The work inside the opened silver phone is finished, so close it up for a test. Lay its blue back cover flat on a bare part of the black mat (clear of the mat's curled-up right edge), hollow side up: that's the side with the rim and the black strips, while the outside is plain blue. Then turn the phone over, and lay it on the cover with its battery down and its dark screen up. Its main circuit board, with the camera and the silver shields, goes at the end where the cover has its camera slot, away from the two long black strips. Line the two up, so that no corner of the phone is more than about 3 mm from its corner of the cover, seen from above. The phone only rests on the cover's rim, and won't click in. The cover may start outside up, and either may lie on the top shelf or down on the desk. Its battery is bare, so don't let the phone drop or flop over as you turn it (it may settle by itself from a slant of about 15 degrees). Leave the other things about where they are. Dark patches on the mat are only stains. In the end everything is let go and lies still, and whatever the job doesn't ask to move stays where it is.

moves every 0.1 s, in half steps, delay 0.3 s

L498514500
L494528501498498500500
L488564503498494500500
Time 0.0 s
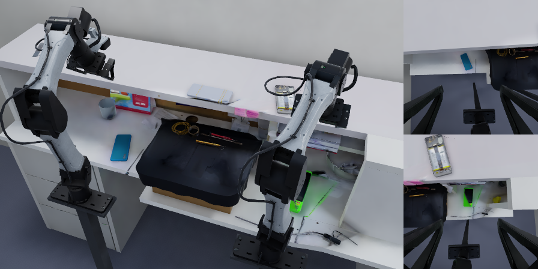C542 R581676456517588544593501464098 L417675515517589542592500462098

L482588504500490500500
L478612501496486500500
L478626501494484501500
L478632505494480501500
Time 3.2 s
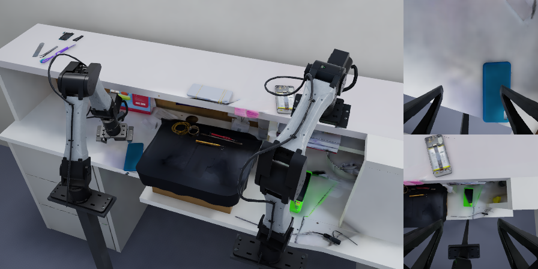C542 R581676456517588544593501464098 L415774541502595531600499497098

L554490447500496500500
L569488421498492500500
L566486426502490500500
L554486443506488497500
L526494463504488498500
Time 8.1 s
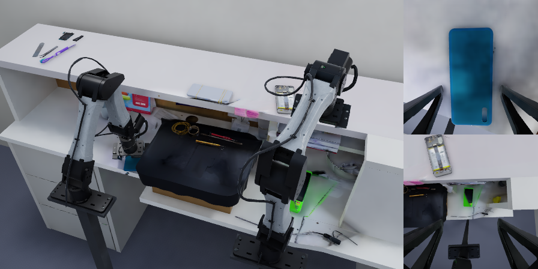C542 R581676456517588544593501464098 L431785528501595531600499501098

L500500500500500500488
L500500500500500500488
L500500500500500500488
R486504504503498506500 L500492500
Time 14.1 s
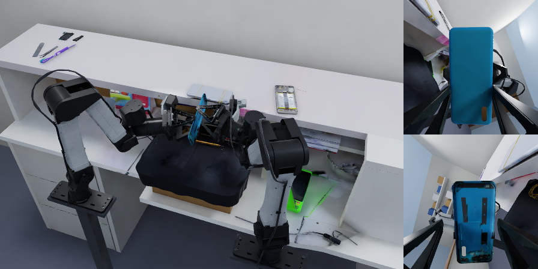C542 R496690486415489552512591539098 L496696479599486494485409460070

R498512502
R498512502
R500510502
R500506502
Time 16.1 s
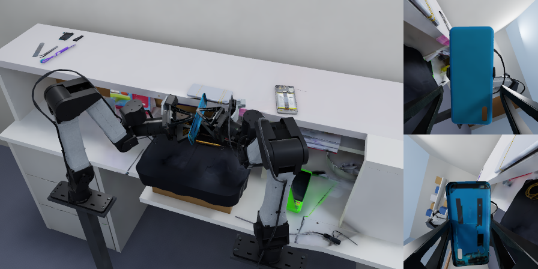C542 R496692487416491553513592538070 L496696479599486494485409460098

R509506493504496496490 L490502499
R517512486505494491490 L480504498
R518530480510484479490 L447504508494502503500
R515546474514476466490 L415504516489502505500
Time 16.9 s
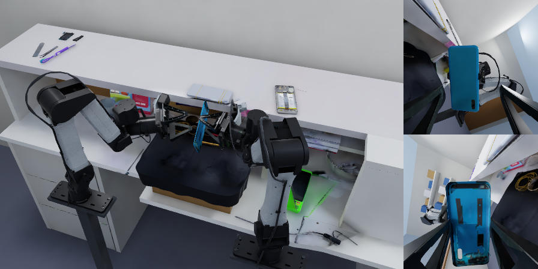C542 R499701485411504546521592532070 L488696484599489499489408463098

R472512499570446446490 L425466533457516507500
R468522506568444446490 L442458525468516504500
R467540510564444446490 L462464506480516502500
R472548515562446445490 L476472499490514499500
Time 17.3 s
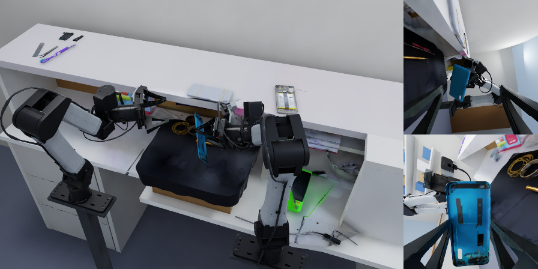C542 R497709482408529525537584540070 L471694497600497507498401488098

R474554517558448443490 L487476491498512498500
R476558519552450442490 L491484491498508498500
R480564518545450438490 L493488493498506498500
R484568516539452437490 L491488495
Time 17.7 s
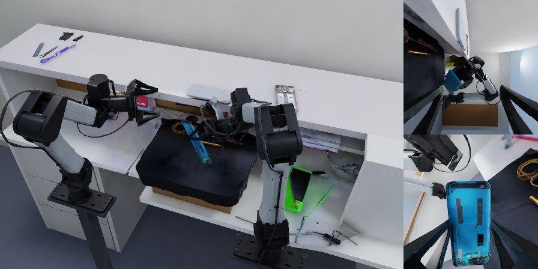C542 R493715481413550507541563566070 L465690501600500503500400500098

R488572516537454437490 L492488497
R492574515533454438490 L494488497
R496580515531456436490 L496488496
R498582514529456434490 L498490498
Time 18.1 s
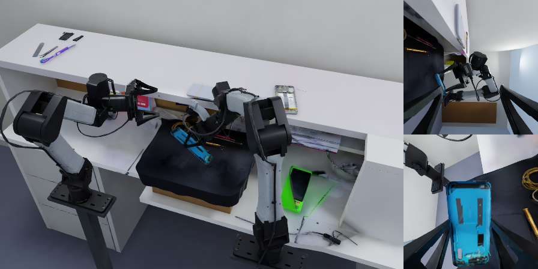C542 R489722482431572498537537585070 L465690500600500501500400501098

R503584510525460439490 L498492500
R507582509524464445490
R513574509517474458490
R513566509510482469490
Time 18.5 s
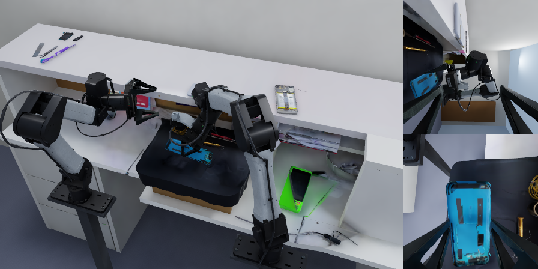C542 R487732484456590497523515596070 L464689500600499500499400501098

R509552509508490481490
R505544507505494489490
R502536500501494494490
R503538492497496492490
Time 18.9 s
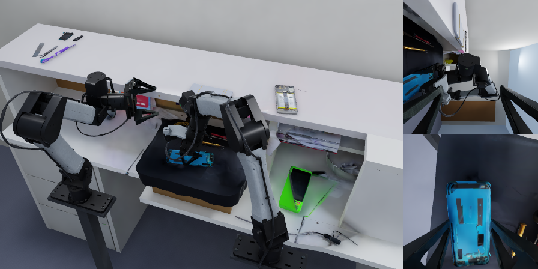C542 R488742485474597499513504599070 L464689500600499500499400501098

R505538487497496492490
R505536487497496492490
R504534485495496494490
R504534483495496494490
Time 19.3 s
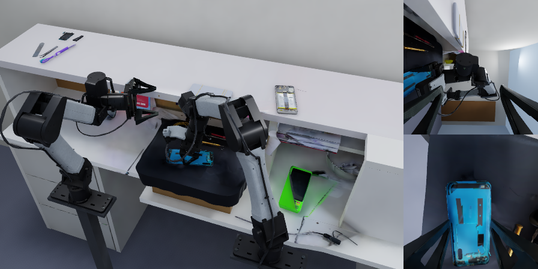C542 R488743487475597502512501599070 L464688500600499500499400501098

R504534483495496494490
R506534481493496493490
R504526485493498495490
R503518492
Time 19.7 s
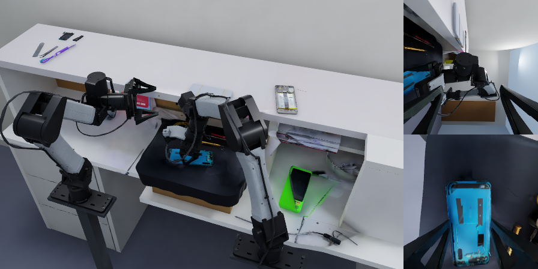C542 R488744487475597503511500599070 L464688500600499500499400501098

R501508494
R500502498
hold
hold
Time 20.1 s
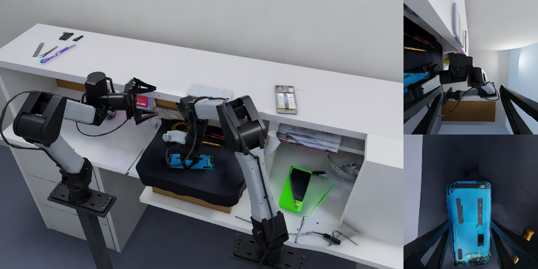C542 R489747485477597500510502599070 L464688500600499500499400501098

hold
R500500500500500500529
R500500500500500500529
R500500500500500500518
hold
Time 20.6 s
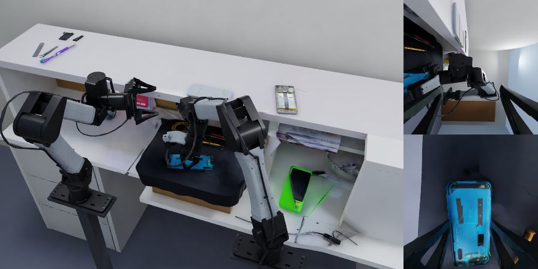C542 R489747485478597500510503599074 L464688500600499500499400501098

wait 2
R500494500
R500486500
R504458500502504500500
R508428501504510502500
R519384506509524505500
R528340515517536510500
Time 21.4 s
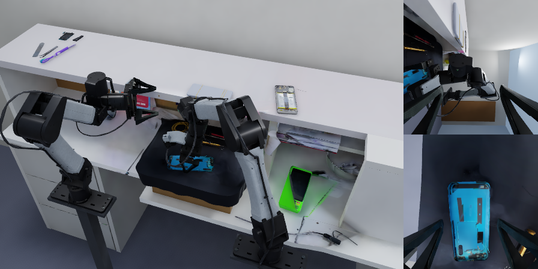C542 R489747485478598499510503599097 L464688500600499500499400501098

R545312521524550513500
R563310521526560513500
R583326519521568512500
R592338515519572510500
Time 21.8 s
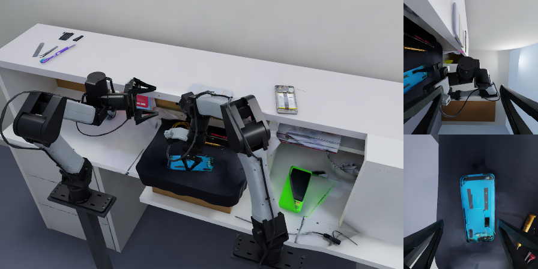C542 R493737480480598498518506598097 L464688500600499500499400501098

R601350519519576510500
R607354524519578512500
R618364531521578512500
R625374534521578510500
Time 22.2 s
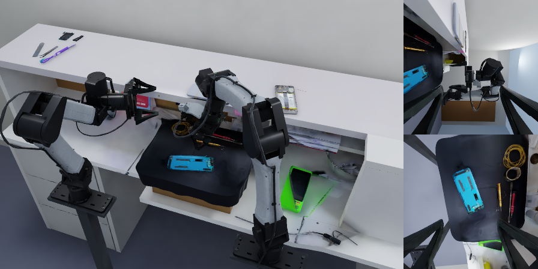C542 R505714481479597510547501588097 L464688500600499500499400501098

R632392541519576510500
R634404547519576510500
R639420554519574508500
R640440558515572508500
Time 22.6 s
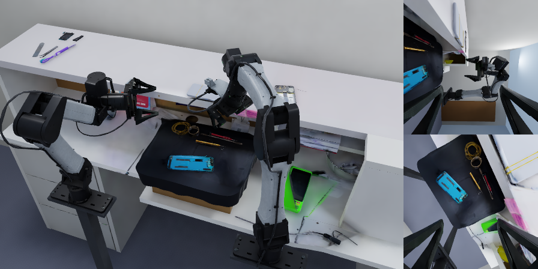C542 R522698486482595524577499564097 L464688500600499500499400501098

R640466564511570509500
R641480566509568507500
R630488565509562507500
R624492562511556507500
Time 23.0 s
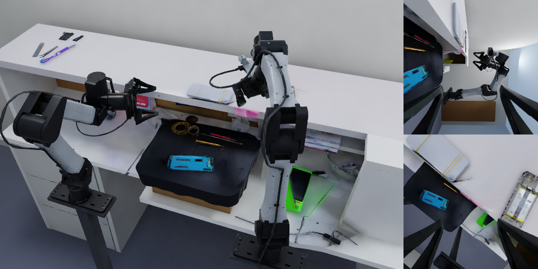C542 R544687496490592538595498532097 L464688500600499500499400501098

R600500549509544505500
R581502539508534503500
R553496526508522501500
R536490516510516499500
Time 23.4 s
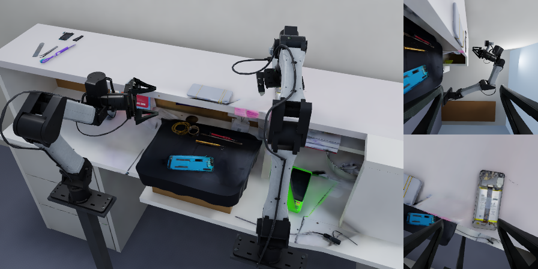C542 R564689507499591541600500502097 L464688500600499500499400501098

R525482509510512499500
R520480502508510499500
R518484496504508500500
R518484496504508500500
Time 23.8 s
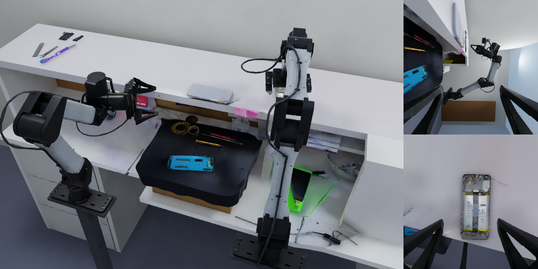C542 R570692512501591542600501493097 L464688500600499500499400501098

R518482498504508500500
R518482498504508500500
R516484498504506500500
R510490499
R504494498
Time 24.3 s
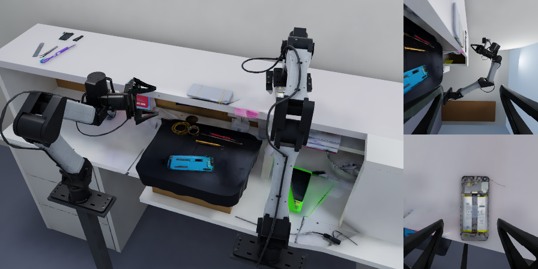C542 R571692512502590543600502492097 L464688500600499500499400501098

R500494498
R500496500
R500496500
hold
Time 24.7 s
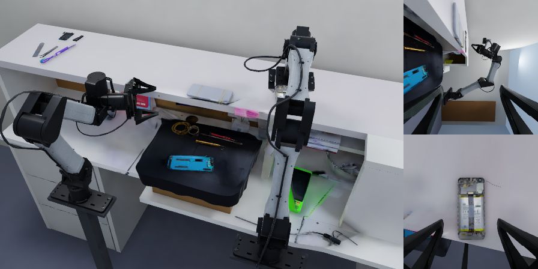C542 R572691512503590544599502490097 L464688500600499500499400501098

hold
hold
hold
R500506502
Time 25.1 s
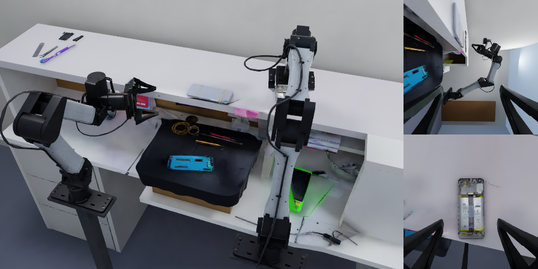C542 R572690512503590544599502490097 L464688500600499500499400501098

R500512504
R503526508
R505540511
R503550506
R502544502
R502532496
R499520494
R499508492
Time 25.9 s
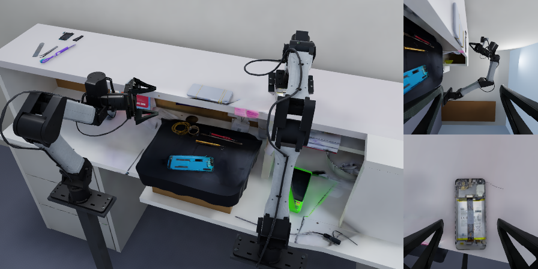C542 R573696515503590544599502490097 L464688500600499500499400501098

R497498492
R497490490506500499500
R497492490
R497494490
